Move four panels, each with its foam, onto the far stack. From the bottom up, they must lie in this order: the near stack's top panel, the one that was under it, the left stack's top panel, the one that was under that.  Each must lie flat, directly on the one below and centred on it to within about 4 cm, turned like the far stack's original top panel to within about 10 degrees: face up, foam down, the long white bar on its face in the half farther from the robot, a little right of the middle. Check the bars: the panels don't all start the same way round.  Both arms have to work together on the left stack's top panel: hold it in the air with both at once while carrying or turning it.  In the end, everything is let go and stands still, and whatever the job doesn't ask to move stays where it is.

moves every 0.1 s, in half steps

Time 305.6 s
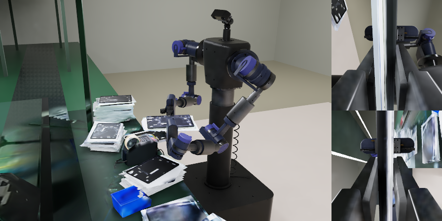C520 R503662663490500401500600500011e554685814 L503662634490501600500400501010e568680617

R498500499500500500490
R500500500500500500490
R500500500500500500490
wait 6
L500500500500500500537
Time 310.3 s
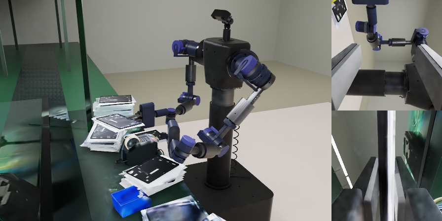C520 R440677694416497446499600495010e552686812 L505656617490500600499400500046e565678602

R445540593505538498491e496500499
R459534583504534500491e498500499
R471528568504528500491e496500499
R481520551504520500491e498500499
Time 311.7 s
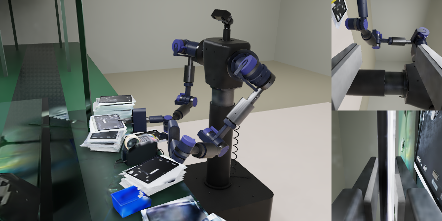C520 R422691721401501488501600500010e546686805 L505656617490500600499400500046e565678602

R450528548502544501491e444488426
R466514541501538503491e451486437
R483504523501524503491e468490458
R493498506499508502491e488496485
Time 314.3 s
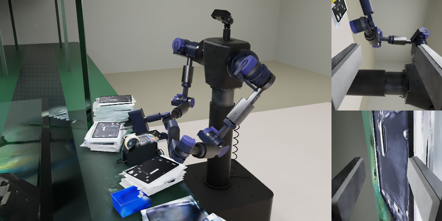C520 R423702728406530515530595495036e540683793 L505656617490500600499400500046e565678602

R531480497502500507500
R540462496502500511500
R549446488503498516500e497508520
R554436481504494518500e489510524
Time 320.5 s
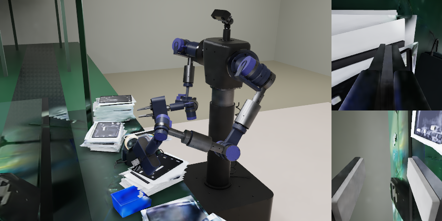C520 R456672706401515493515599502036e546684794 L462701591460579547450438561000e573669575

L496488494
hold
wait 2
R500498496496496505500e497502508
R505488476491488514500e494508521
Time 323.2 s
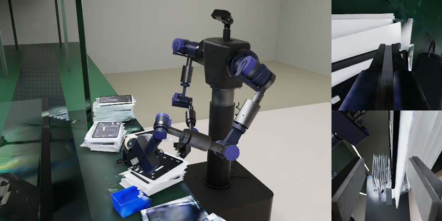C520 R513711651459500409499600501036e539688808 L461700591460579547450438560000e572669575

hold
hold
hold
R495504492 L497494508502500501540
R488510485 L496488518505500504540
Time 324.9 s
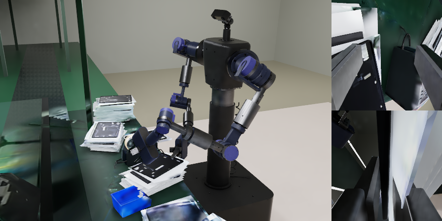C520 R507714640459501409500600501008e535685796 L459689602453570554455429554045e572671579

R500498500500500500493 L496484518505500504500
R500500500500500500493 L496486518505498504500
R497478501 L489466541507498509500
R495454502 L483446562512498513500
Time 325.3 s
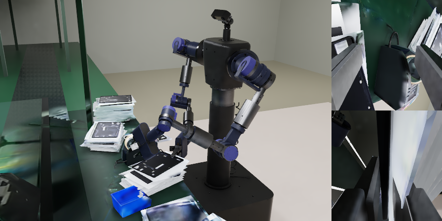C520 R507710640460500409500600501008e536685797 L457683609449565557459424549045e572673583

R474436514 L483442568516498514500
R454424521500502500493 L483442568516496514500
R445426529 L483442568515496512500
R440422529501504498493 L483442570514496514500
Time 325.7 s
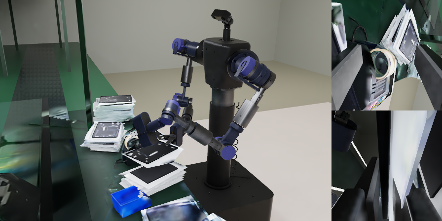C520 R498693644459500409499600501008e541686803 L453670624441552562466414539045e571676592

R438424528 L481442570516494514500
R438424530499504497493e544494503 L483444568517494513500
R440422529 L483442568515494512500
R438422528498504499493 L483440568515494512500
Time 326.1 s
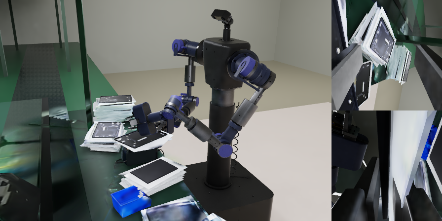C520 R484676651456500410499600500008e550685804 L449657639433538564473407527045e570679602

R464456517 L492466540508496507500
R495492502 L498494510
hold
hold
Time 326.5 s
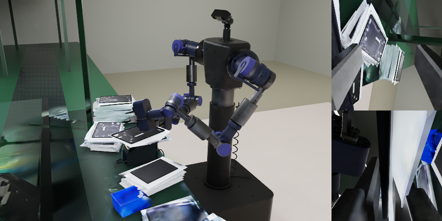C520 R482673652456500410500600500008e555683803 L449654643432535565475406524045e570679607

hold
hold
R483510541502510501493e525498520
R450524629501534503493e558496573
R441524694499548504493e574492611
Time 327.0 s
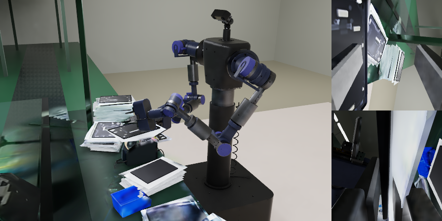C520 R475674669441499419499600499008e561683810 L449654643432535565475406524045e570679607

R463512663501536509493e562488593
R489506571500514504493e527492542
R500504513
hold
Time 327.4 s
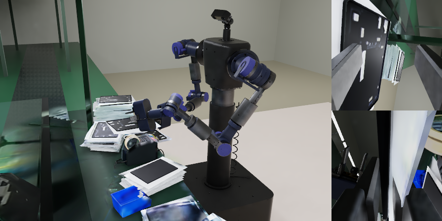C520 R472676685433497426496600500008e568682820 L449654643432535565475406524045e570679607

hold
hold
R481488487e495500479
R437462457499498502493e474504433
R393436431498494499493e449502390
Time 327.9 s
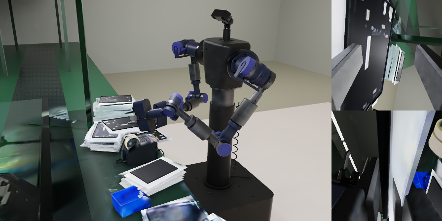C520 R467673680434497425496600500008e566682814 L449654643432535565475406524045e570679607

R375424424500494496493e438492368
R393430433500496494493e442484379
R432456458502498494493e461484422
R473482486e486492469
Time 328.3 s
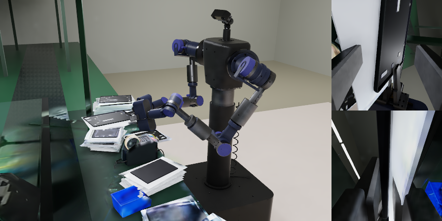C520 R444660667436501423500600501008e554680791 L449654643432535565475406524045e570680607

R495494496
hold
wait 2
L500500500509498510500
L498500499518496520500
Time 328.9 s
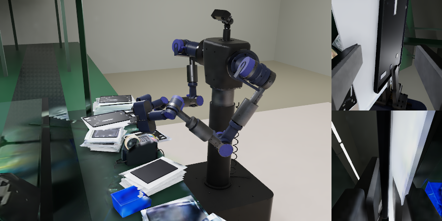C520 R444660667436501423500600501008e554679790 L448654642430531564478405522045e572680607

L502506501513496511500
L502506501513496511500
L497504501518496520500
L499504502513498511500
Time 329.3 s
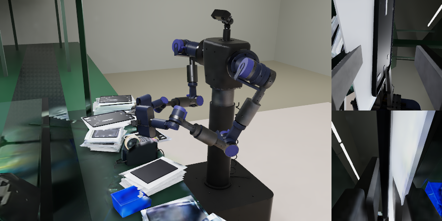C520 R444660667436501423500600501008e554679790 L448655642426514565490401510045e581684614

L500504500513496511500e532508505
L499500497518494521500e542512513
L503504499513496511500
L501504503
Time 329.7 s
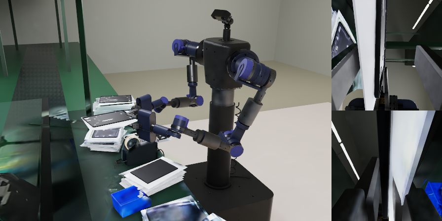C520 R444660667436501423500600501008e554679790 L448656642423501564499400500045e587686617

hold
hold
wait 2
L478508513e482496504
L437524538500504500500e451488512
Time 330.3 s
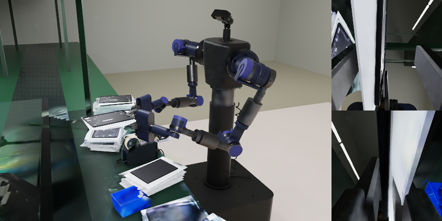C520 R444660667436501423500600501008e554679790 L444658644423501564499400500045e585685617

L430526545e444484513
L466508524e473492509
L494496504
hold
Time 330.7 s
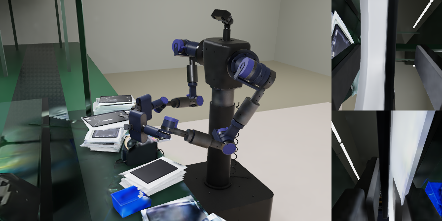C520 R444660667436501423500600501008e554679790 L437659649424501565499400500045e578684619

hold
hold
L500500500500500500460
L500500500500500500460
L500500500500500500472
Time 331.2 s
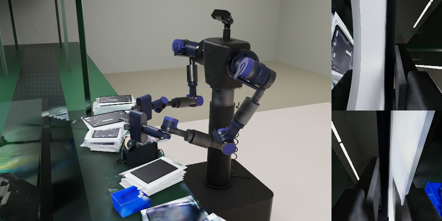C520 R444660667436501423499600502008e554679790 L437660649424501565500400502009e578684619

L500500500500500500491
L500500500503500499492
L500500500503500499492
L501500503501500498492
hold
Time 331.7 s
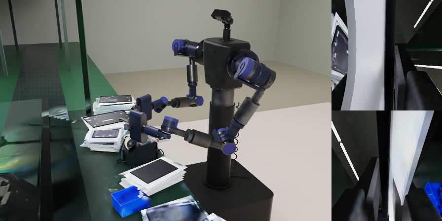C520 R444660667436501423499600502008e554679790 L437660649424501565500400502008e579684619

hold
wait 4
R499500502500500500539
R500500500500500500539
R500502500501498503523 L500500500494500504492
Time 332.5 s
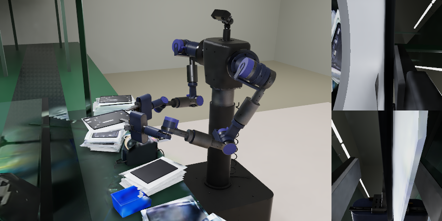C520 R444659667436500423500600500045e554679790 L438661649424502565497400499008e579684619

R500502500
hold
hold
hold
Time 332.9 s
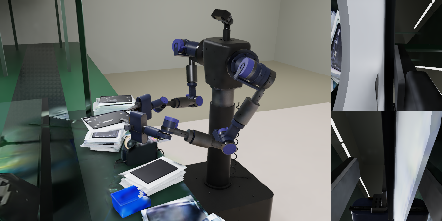C520 R444659667436500423500600500046e554680791 L438661649424502565498400500008e579684619

R507500509
R515500518
R518500521
R518502520
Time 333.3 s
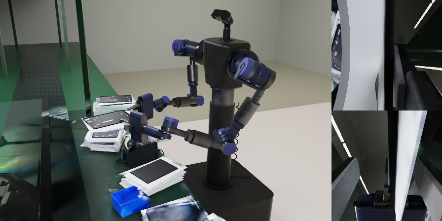C520 R447659670436499423499600500046e556680793 L438661649424502565498400500008e579684619

R516502519
R515502518
R510502512
R509500510
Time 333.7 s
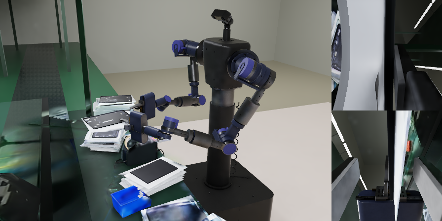C520 R449659674436499423499600500046e559680796 L438661649424502565498400500008e579684619

R511496510e499506519
R513496511e499506521
R509498510
R518482521
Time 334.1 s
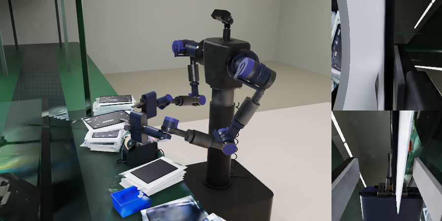C520 R452657677436499423499600500046e560681800 L438661649424502565498400500008e579684619

R528464534
R518476520
R505496504
Re492504505
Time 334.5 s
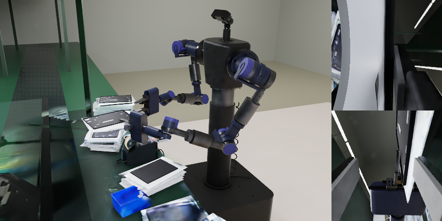C520 R455653680436499423500600499046e565680801 L438661649424502565498400500008e579684619

hold
hold
hold
hold
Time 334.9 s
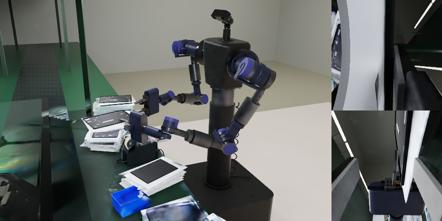C520 R455654680436500423499600500046e564680801 L438661649424502565498400500008e579684619

L501502498e496500499
L500508494498504499492e491498497
L504514489497510497492e481494495
L508520484496512494492e475492493
L511522481495516492492e469490493
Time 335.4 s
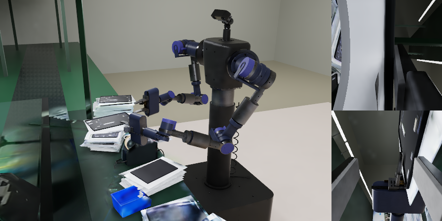C520 R455654680436500423500600500046e564680802 L439663648429504570496400502008e576683619

L518522479495520492492e463486491
L525518477496522494492e459484489
L534514476498524493492e457482490
L542508479500528494492e455480490
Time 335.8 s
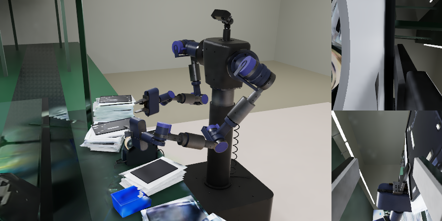C520 R455653680436500423500600500046e564680802 L446668643444511582490401507008e566679617

L550500480503530497492e453476489
L557492483504532500492e452476491
L560486482506532502492e452474491
L561482484506532502492e455474490
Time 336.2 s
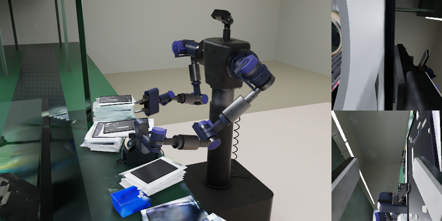C520 R455654680436500423500600500046e564680802 L457667640463509592491401506008e557675615

L561478486507532505492e459474491
L561476486508530507492e464476493
L554478486508524507492e472480496
L543482488506520507492e475484497
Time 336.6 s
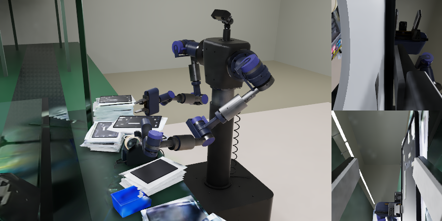C520 R455654680436500423500600500046e564680802 L471662636486502599497400502008e549669613

L533486491505516504492e482486498
L519490494503508503492e490492498
L507496498e498498499
hold
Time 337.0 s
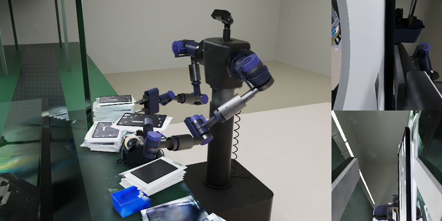C520 R455654680436500423500600500046e564680802 L475661635491500600498400500008e547668613

hold
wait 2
R503504499e503498499
R515510493503492499500e500502506
R531514490503484497500e494506515
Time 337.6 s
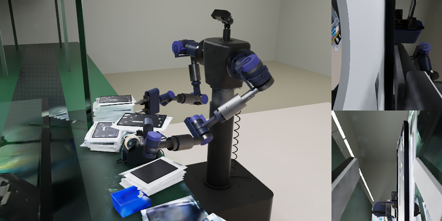C520 R457654679439501420500600501046e564680803 L475661635491500600498400500008e547668613

R543516488503478497500e492508523
R552514487501474498500e490510528
R555508488498472499500e490510528
R553502494497474501500e490508526
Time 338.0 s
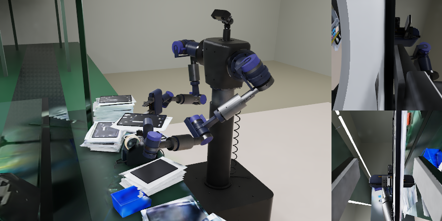C520 R468656677456501410500600501046e562682808 L475661635491500600498400500008e547668613

R543498499496480500500e492506523
R526498499496488499500e495504513
R509500499e499502504
hold
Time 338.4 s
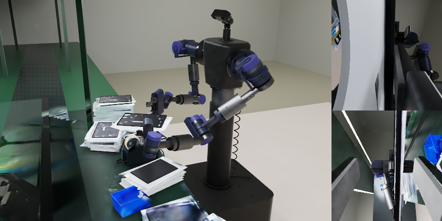C520 R473656676463500407500600500046e560683810 L475661635491500600498400500008e547668613

hold
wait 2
R489508477e486502486
R474524433e456504456
R473526422e452504450
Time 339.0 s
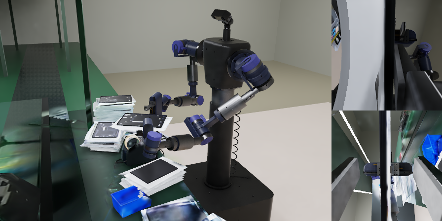C520 R470661668464501407500600501046e556684806 L475661635491500600498400500008e547668613

R487510461e476500474
R496500492
hold
hold
hold
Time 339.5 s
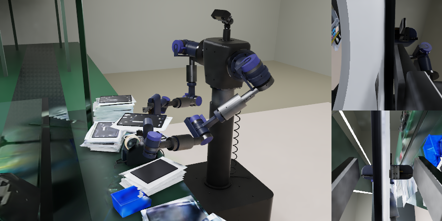C520 R469661665464500407500600500046e553684803 L475661635491500600498400500008e547668613

R500500500499500502460
R500500500499500502460
R503500499502500501473
R500500500500500500491
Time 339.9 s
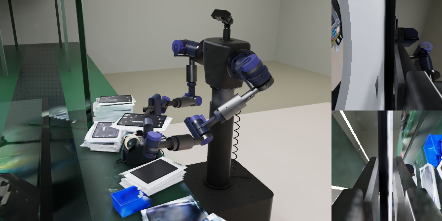C520 R470660664464500407499600500009e553684803 L475661635491500600500400500008e547668613

R500500500500500500492
R500498500500500500492
hold
hold
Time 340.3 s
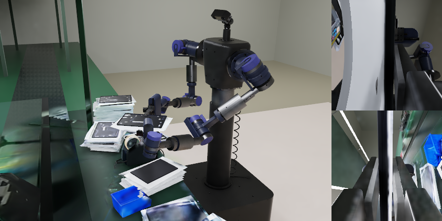C520 R470661664464500407500600500009e553684803 L475661635491500600499400500008e547668613

hold
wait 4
L500500500500500500538
L500500500500500500538
R500500500501500498493 L500502500499500502523
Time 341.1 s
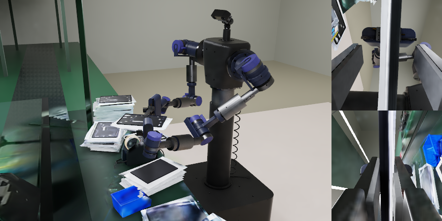C520 R470661664464501407499600501008e553684803 L475661635491500600498400500045e547668613

R500500500500500500493
R500500500500500500493
hold
hold
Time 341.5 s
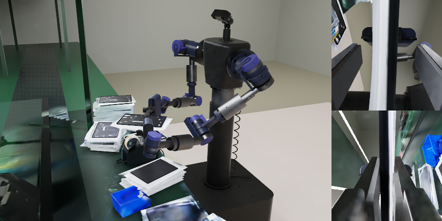C520 R470661665464501407499600501008e553684803 L475661635491500600499400500046e547668612

L500500487
L502500477
L501500473
L501500473
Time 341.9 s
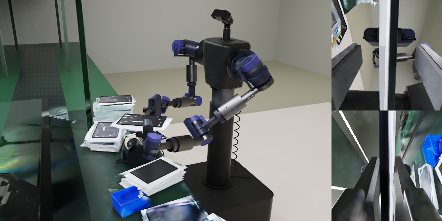C520 R470661665464501407499600501008e553684803 L475661631490500600498400500046e546667609

L503500474
L503500474
L501496473
L501492473
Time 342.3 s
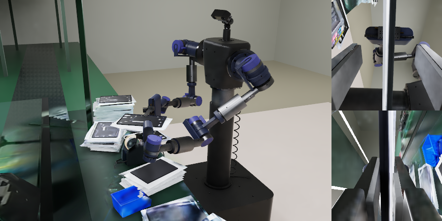C520 R470661665464501407499600501008e554684803 L475660625490500600499400500046e546666605

L501494481
L506478472498498499500
L510458457494496498500
L522456459484490498500
